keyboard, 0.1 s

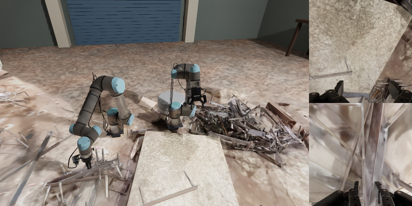R -493 1068 831, -16 97 20, -47 -25 85, 34. L 324 720 1069, 8 88 -48, 99 -1 15, 87. Camera 1206, 0 53 85, 100 0 0

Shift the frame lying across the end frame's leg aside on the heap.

-
